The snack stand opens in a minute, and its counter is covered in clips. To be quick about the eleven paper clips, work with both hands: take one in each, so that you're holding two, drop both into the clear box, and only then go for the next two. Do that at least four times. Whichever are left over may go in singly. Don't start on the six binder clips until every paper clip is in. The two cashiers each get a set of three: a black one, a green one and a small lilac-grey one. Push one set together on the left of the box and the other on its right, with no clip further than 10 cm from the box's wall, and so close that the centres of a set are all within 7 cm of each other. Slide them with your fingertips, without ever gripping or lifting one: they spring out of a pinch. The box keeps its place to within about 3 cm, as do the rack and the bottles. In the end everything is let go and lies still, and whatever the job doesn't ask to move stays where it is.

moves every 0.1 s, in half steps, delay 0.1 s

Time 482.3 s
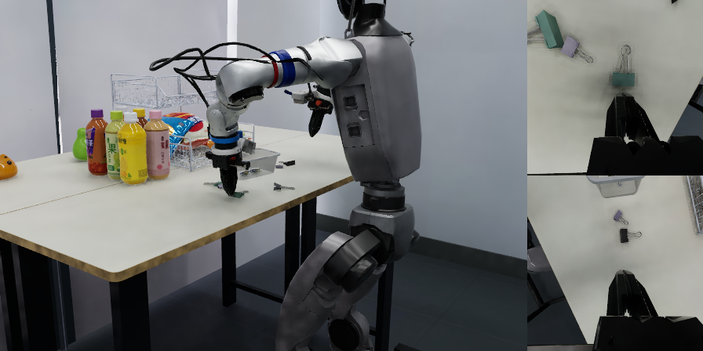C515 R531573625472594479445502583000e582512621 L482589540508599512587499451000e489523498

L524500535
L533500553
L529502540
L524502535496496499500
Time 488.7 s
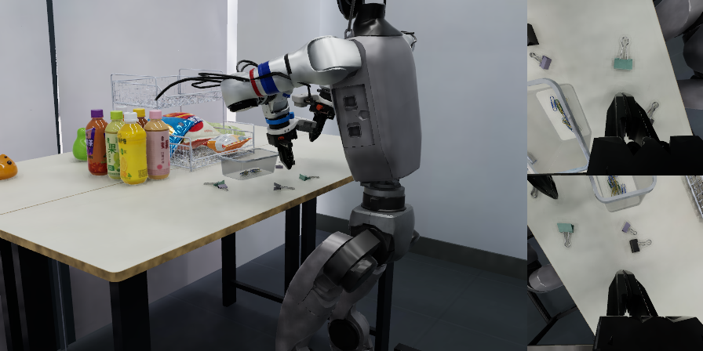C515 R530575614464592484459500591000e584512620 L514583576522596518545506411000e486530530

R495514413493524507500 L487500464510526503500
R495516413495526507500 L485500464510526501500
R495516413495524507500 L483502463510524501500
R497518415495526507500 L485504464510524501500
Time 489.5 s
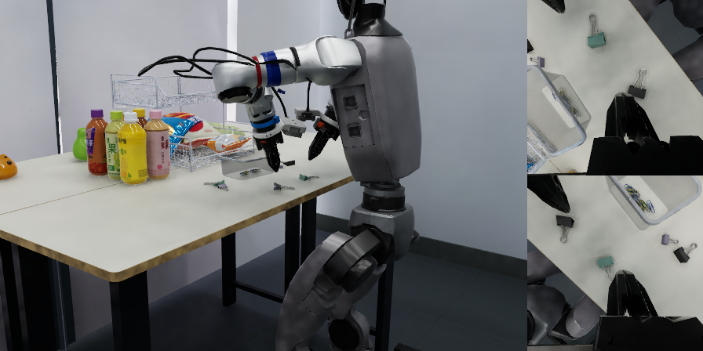C515 R526580587451587495490501600000e580530618 L506582565524594524520520404000e484524512

R506512456498512502500 L493512479504510499500
R504512452496510503500 L491514479504508501500
R505510462498508502500 L492512481502508500500
R504508466498504502500 L494510483500506500500
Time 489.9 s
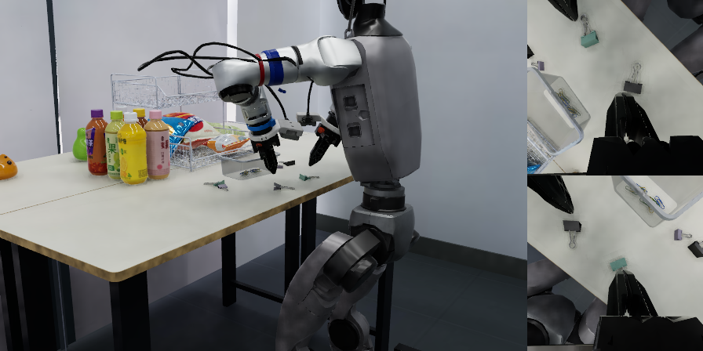C515 R526583581449586499499501600000e578538615 L505583562526593526513524404000e485523508

R504506468498502502500 L494510483500504498500
R506506473498502502500 L494510483500504498500
R506506473498504500500 L494510483
R506506473498504500500 L496510485500504500500
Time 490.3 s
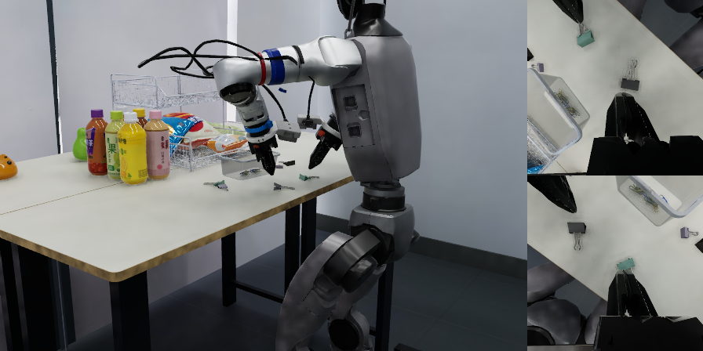C515 R526584578448585501503500600000e577542612 L504583561527592527509526404000e485522507

R506506473 L496512485
R507504479 L498510488
R506502483 L498510488
R508502485 L499508490
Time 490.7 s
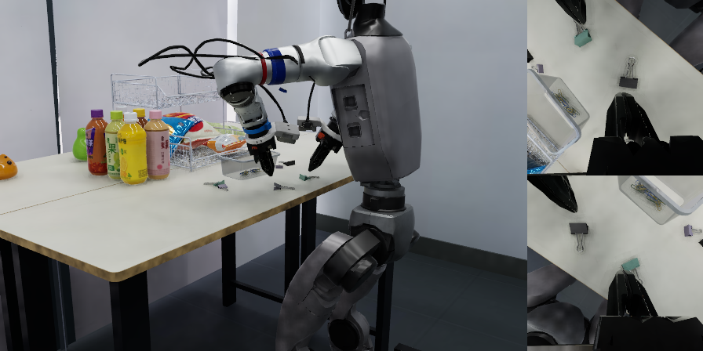C515 R526584576447585503506499600000e576545610 L504583560527592528507527404000e485522506

R506500483494496499500 L499508490
R506500483494496499500 L499508490
R506500483494496499500 L499508490
R506500487 L499506492
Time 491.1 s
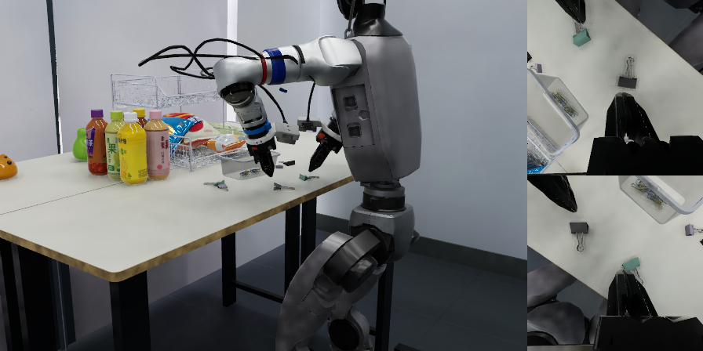C515 R526585576448585503505500600000e576545610 L504584560527592527507526404000e485522506

R503498490 L499504496
R503498494
hold
hold
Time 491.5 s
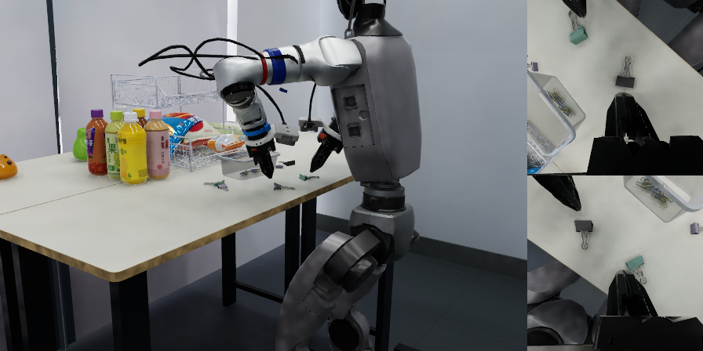C515 R527584574448585501504502600000e576545610 L503584559527592527508526404000e485522505

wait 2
R501496520 L526502499
R503490541 L551504499
R503484557 L567510499500502500500
R499480552 L568516501
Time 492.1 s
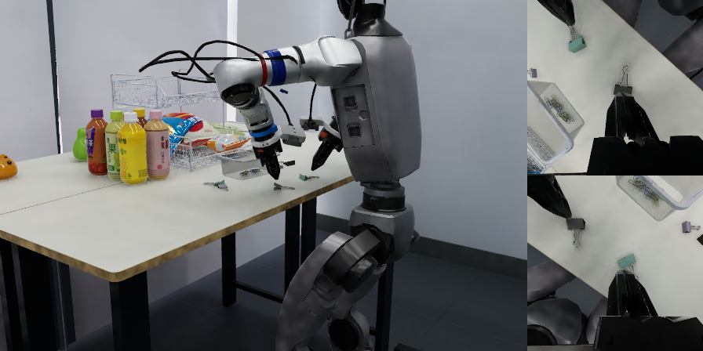C515 R528584579448586502504501600000e579541613 L509585559528592526508525404000e486524506

R497480552 L544522502
R495478552 L518524500
R497478556 L498516500
R496480558 L492508501
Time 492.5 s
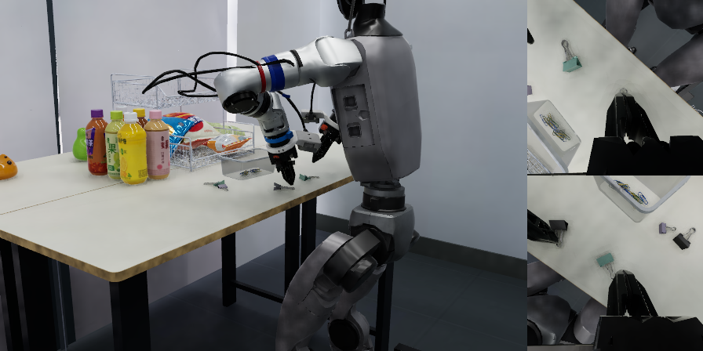C515 R529581589449586501503501600000e584530617 L515589559527592526508525404000e486528508

R496482560 L483500504
R494480562 L471498504
R494482560 L444498509
R494482560 L428500513
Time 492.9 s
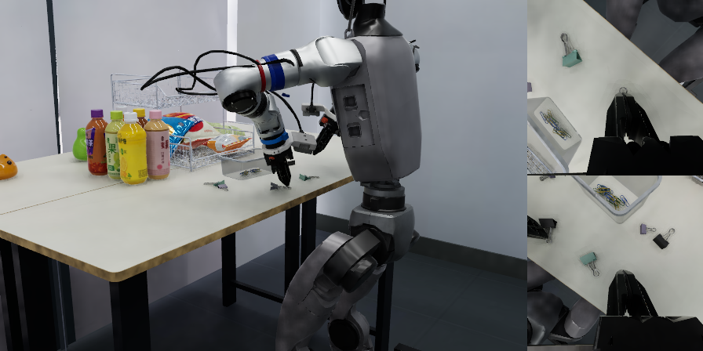C515 R530579598449586499503503600000e588520618 L512589560528592527507526404000e486527508

R491484549 L434500511
R493484552 L430500511
R495484554 L422500510
R495484554506504503500 L430500511
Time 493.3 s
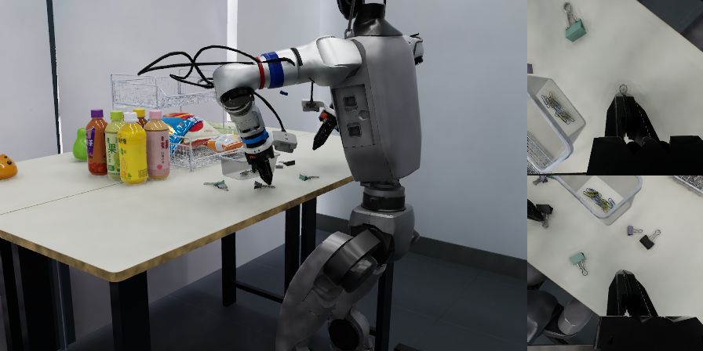C515 R530577605449586498503504600000e590515618 L501589562529592527505527404000e485525509

R493486554506504503500 L430502511
R494484558506504503500 L422502512
R497484556506504503500 L426502510
R496484560506502503500 L458480500
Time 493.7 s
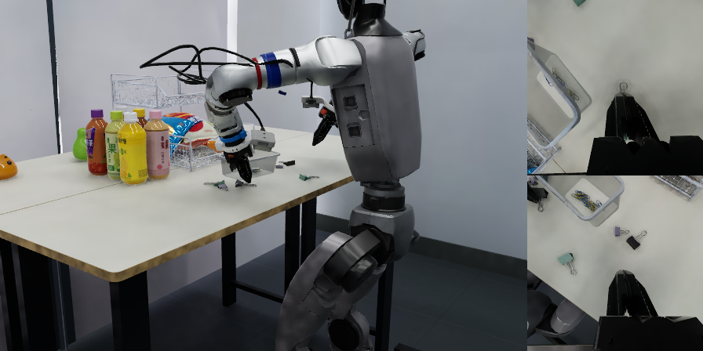C515 R531576611449586499503504600000e591511617 L490589565529592528505528404000e484525512

R494482564503502504500 L489462492
R494484558505504505500 L503462496e500490484
R496486548506504503500 L492472511e500500498
R493486539506504503500 L472484512
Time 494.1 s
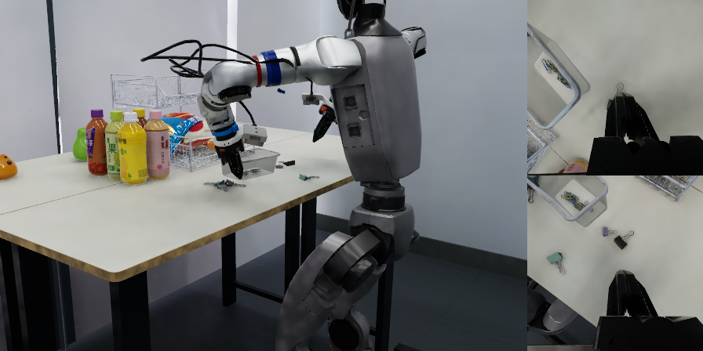C515 R531575618449586498503504600000e591510617 L486585563528593525507524403000e484524512

R495488540506504503500 L463490507
R493488535506504503500 L469490508
R494488533505504505500 L474488511
R494488531505504505500 L478488511
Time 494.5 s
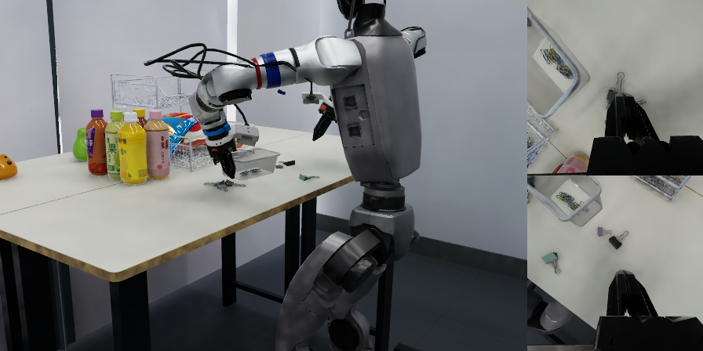C515 R532574621449586498503504600000e591510617 L481586563528593525507524403000e484525513

R492488527505502505500 L478488511
R494488529506504503500 L478488511
R496488530506504503500 L478486511
R495488526506504503500 L485486510
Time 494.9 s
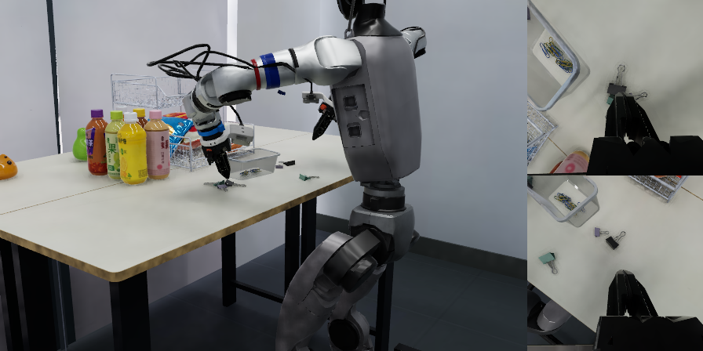C515 R531574623449586498503504600000e591510617 L478586563528593524507524403000e484525515

R493488521506502503500 L490488511
R493488521506504503500 L494488511
R493488521506504503500 L496488514
R491488519505504505500 L496488514
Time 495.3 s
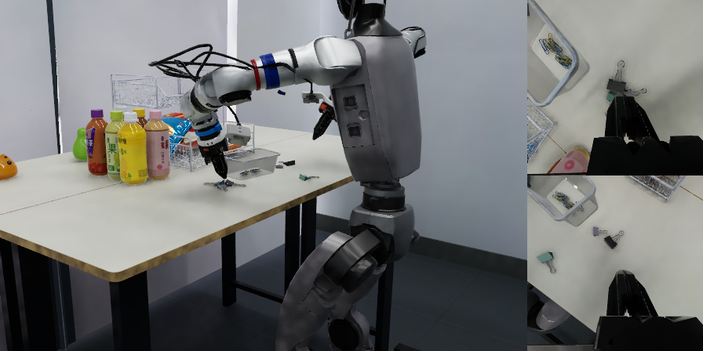C515 R532574624449586498503504600000e591509617 L477585562528593525507524403000e484525516

R494490515 L496488514
R495492509 L497490510
R499496506 L499494506
hold
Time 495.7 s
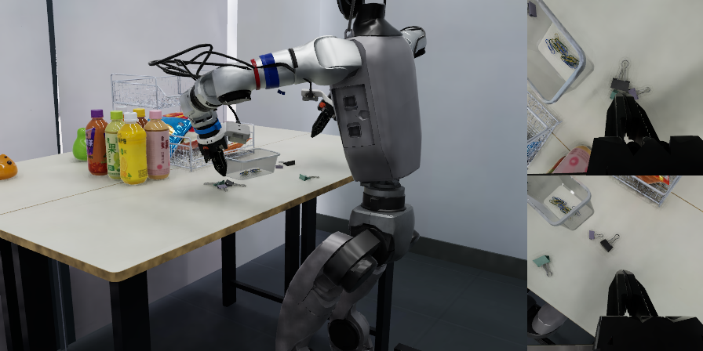C515 R531573626447585501504502600000e591509617 L477584564528592526507525403000e484525516

hold
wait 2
R497502475500500498500 L494494485496486497500
R496502453501500496500 L488490472492470497500
R495506429497498494500 L485486462490460497500
